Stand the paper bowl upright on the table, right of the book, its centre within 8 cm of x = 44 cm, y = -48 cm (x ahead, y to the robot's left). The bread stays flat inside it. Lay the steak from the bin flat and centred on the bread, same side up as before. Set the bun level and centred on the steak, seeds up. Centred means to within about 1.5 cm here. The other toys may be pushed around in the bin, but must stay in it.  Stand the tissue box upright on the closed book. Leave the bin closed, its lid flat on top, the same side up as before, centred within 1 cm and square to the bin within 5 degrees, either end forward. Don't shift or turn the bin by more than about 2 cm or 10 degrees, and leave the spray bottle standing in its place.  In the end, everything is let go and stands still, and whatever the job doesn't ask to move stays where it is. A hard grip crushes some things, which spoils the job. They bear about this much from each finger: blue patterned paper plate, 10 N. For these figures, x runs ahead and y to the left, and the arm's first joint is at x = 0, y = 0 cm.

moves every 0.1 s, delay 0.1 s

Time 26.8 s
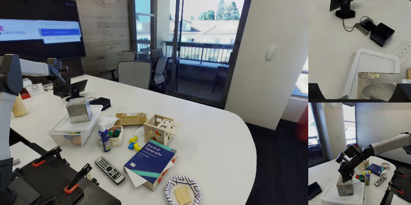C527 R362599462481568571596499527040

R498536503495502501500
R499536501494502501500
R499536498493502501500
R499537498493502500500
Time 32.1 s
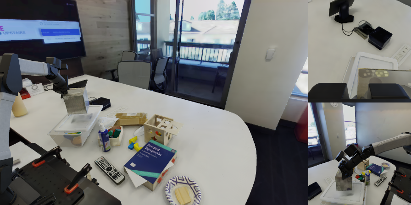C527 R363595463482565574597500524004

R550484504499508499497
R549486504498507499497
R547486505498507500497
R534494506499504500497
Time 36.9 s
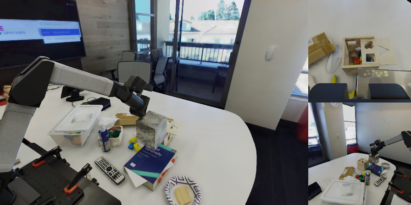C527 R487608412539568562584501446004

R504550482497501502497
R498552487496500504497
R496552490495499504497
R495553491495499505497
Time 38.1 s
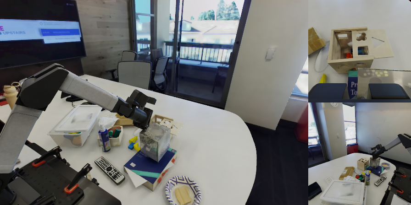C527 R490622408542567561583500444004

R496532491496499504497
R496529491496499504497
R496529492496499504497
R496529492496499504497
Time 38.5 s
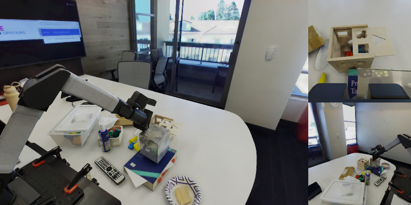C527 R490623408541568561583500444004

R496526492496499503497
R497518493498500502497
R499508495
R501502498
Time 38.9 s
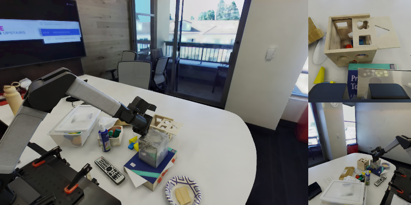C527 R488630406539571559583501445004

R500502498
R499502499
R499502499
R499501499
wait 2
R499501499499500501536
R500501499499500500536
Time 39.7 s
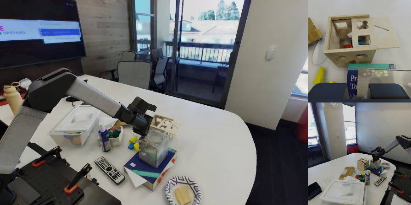C527 R489630406539570560583501445007

R500500499500500500530
R500500500500500500508
hold
hold
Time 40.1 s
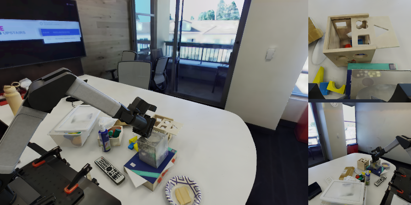C527 R489630406539571559583501444040

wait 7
R500495500
R501490500501500499500
R502476502503500496500
R504462503505500493500
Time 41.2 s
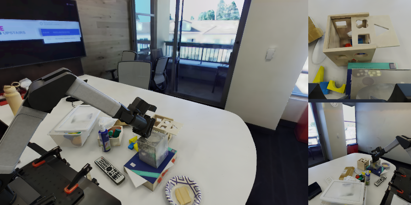C527 R488630406538571559583501444039

R500450507506499492500
R499438512507498490500
R489444519507496491500
R474458525505493494500
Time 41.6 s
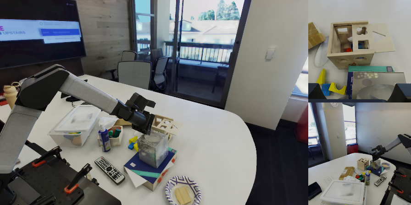C527 R488622406541567562583499445039

R467474526502493497500
R464483527501492499500
R465483525501493499500
R465480525502494498500
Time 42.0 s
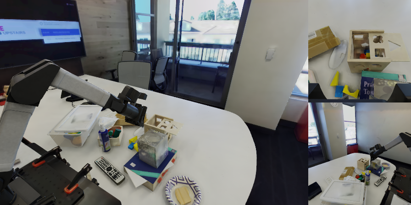C527 R478618414536566566588499453039

R476477518502496498500
R476477519502496498500
R474477520503496498500
R468477525503495498500
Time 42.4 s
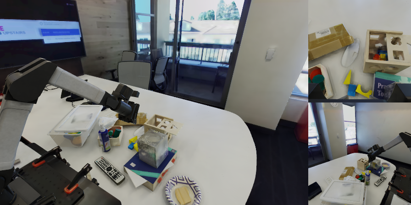C527 R468618421530568567592499460039

R475477520503497499500
R474478520503497499500
R473478520503497499500
R469477524503496499500
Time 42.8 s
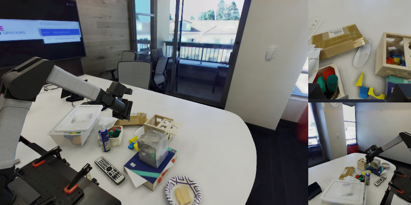C527 R458618427524568569594500467039

R475477520503497499500
R475476521504497499500
R475476523504497499500
R471477527504496499500
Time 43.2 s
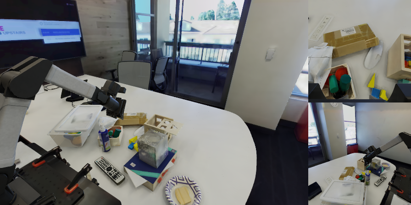C527 R448619432519570569596501473039

R478476524505497498500
R478477525505497498500
R476481525505497498500
R471483529505497498500
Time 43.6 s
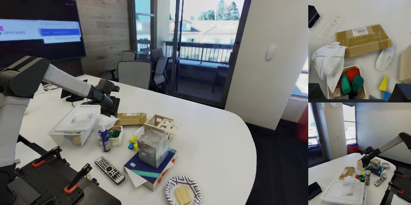C527 R438619437513570570598501480039

R478483525505498498500
R477487525505498499500
R476491526504498499500
R471496528504497499500
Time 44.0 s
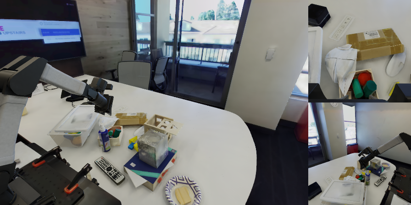C527 R428618442509569571599501486039

R477497524503498499500
R475499523503498500500
R474498525503498500500
R470498528504498499500
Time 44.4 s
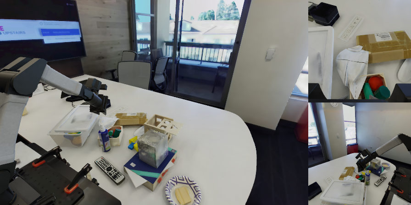C527 R419621447505569572600501492039

R476495524504498499500
R474496524503498500500
R476496525503499500500
R476497525503499500500
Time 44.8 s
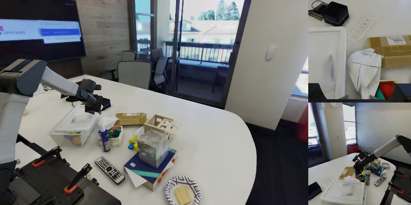C527 R409623452501569572600501497039

R475498522503498500500
R478497520503499500500
R484495519503500500500
R488493518504501499500
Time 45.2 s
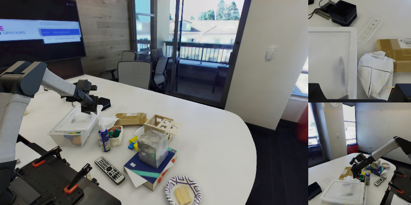C527 R401625456498569572600501502039

R490492517504501499500
R491493516503501500500
R492493515503501500500
R492493514503501500500
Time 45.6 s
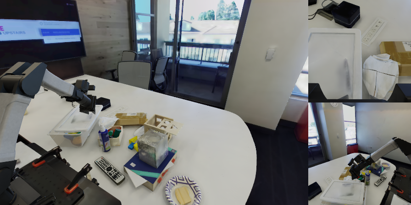C527 R398626458497569572600500503039

R491494513
R492493514
R494493512
R497492511
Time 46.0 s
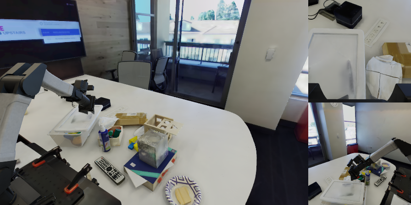C527 R395627459497569572600500504039

R499492510
R499492510
R499492510
R499492510
R499493508
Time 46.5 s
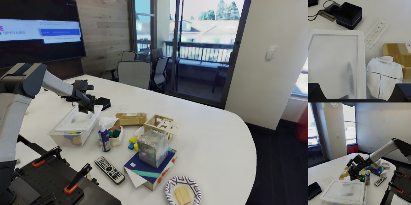C527 R395626460497568573600500503039

R499496504
R499499502
hold
hold
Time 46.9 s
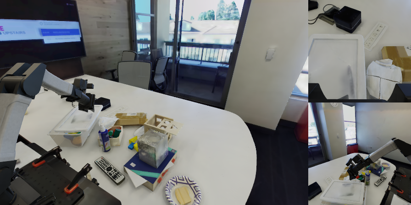C527 R395625462498567574600500502039

hold
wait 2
R501502503500499500500
R501505505
R503512512501499500500
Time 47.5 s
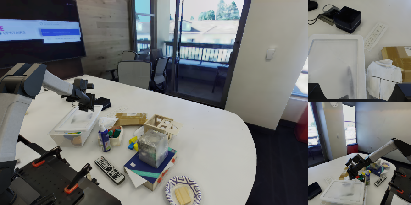C527 R395625463498567574600500502039

R504518515
R504517513
R504515510
R505510509
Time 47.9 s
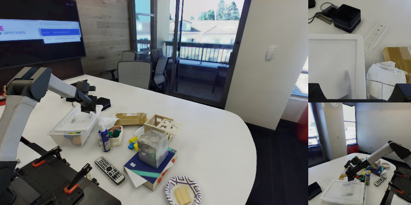C527 R395631467498567574600500502039

R505507510
R505507508
R505506505
R505507503
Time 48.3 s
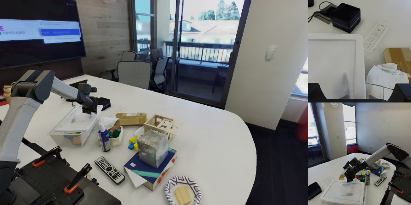C527 R396634469498567574600500502039

R505507502
R505508501
R504507500
R504505499
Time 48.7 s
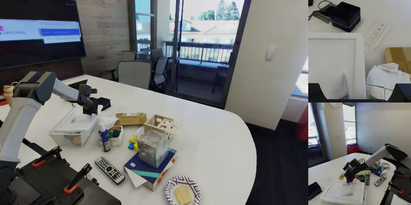C527 R396636470498567575600500502039

R504504499
R504503499
R504503499
R504503499
R503503499
R502502499
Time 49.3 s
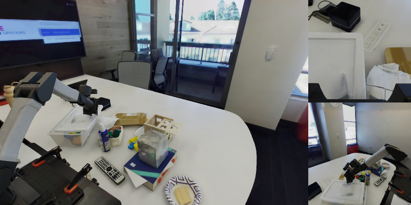C527 R396636470498566575600500502039

R502502498
R501502498
R501502498
R500502498
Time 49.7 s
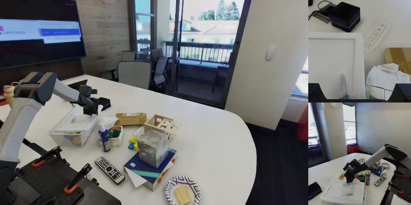C527 R396636470498566575600500502039

R500502498
R499502498
R499502498
R499502498
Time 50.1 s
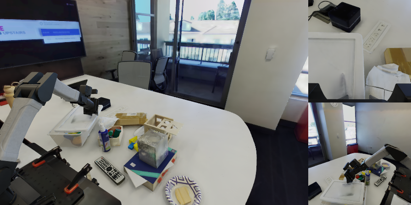C527 R396636470498566575600500503039

R499502498
R500502498
R500502498
R500502498
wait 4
R500502500499500500486
R500503499498500500486
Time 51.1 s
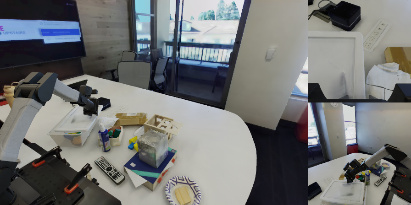C527 R396637470498566575600500503034

R500505499498500500495
R500506499
R500504501499500500476
R500504501499500500476
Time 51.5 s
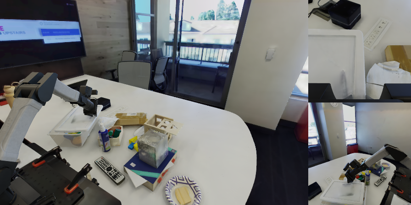C527 R396638469497567574600500503021

R501504501499500500484
R501504501499500500485
R501501501500500500485
R501499502
R501486505503500499490
R501473508505500499490
R502464510507500499490
R502455512509500499490
R502455512509500499490
R502456511508500499490
R502456511508500499490
R502456512509500499490
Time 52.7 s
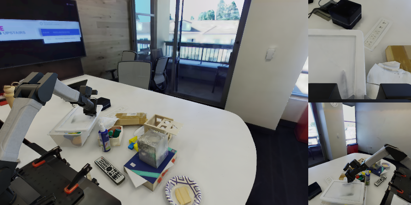C527 R396638469497568574600500504016

R502456512509500499490
R502456512509500499490
R501458511508501499490
R501465510507501499490
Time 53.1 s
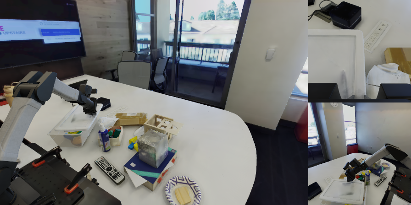C527 R396634470497566575600500504016

R501478507505501500490
R500493504
R500502501
R500504501
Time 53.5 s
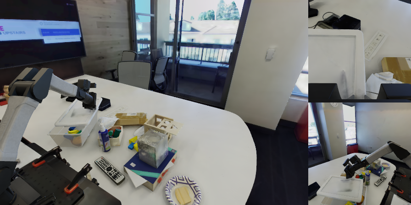C527 R396626472498562579600499504016

R500504501
R500504501
R500504501
R500504500
R500504500
R500504500
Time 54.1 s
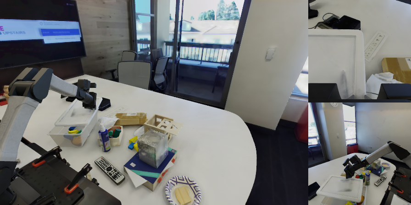C527 R396626472498561579600499503017

R500504500
R499505500
R499506499
R499506499
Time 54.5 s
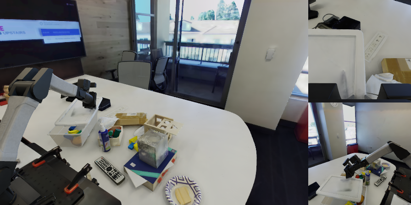C527 R396625473498561579600499503017

R500506499
R500505499
R499505499
R490504498
R482502497
R470499496498500500490
R457498494
R449496492497500500490
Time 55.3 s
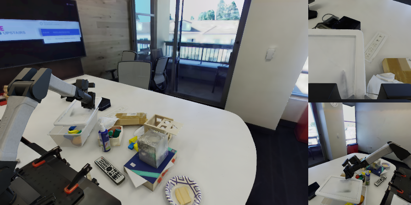C527 R393626473499561579600499502017

R464495491
R468494491
R469492491
R466492490498503500490
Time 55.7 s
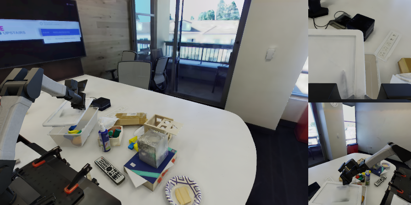C527 R378626472497563578600499505017

R472492490
R466491491
R464488493
R460488493500502500490
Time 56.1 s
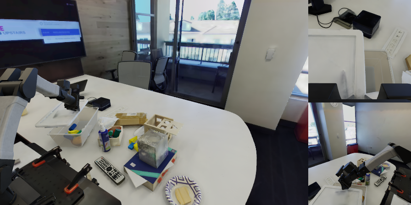C527 R368628470498565576600499504017

R469488494
R466487497
R466487498501502501490
R463490497500503500490
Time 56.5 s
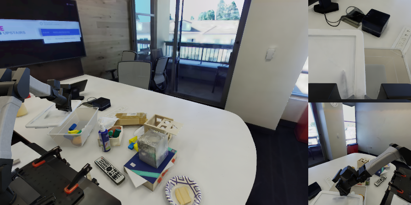C527 R356627468498566575600499504017

R469494497
R466500496
R466505494498502500490
R463507493497503500490
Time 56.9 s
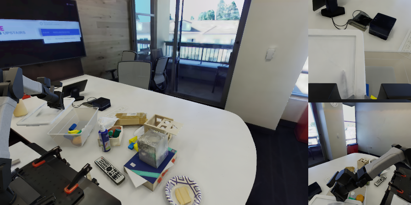C527 R344623468498565576600499503017

R471504494498502500490
R468506495
R467509496499502500490
R473510496498503499490
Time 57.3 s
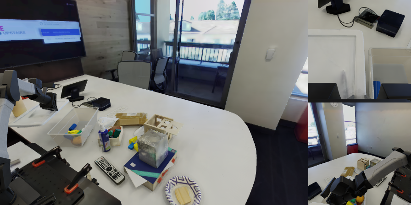C527 R333625467499566575600499503017

R476523494
R481533495
R490528497
R497533496
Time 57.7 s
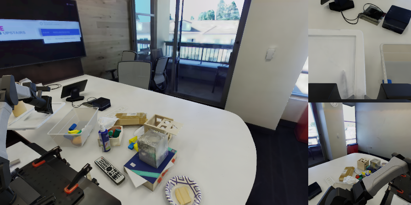C527 R325632466500567574600499502017

R499534498
R500533498
R501544493
R503551490496500498490
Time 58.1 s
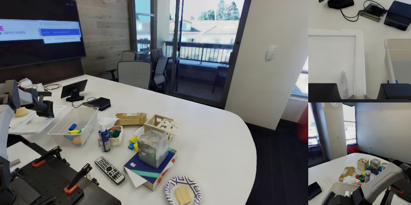C527 R324640468500565576600500501017

R503550489496500498490
R503545488496500498490
R503538488496500498490
R503532489496500498490
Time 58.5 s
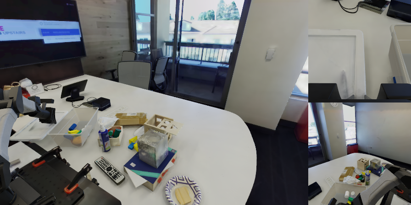C527 R324652467500565576600500500017

R503528490496500498490
R502524491497500498490
R501517494
R500512496
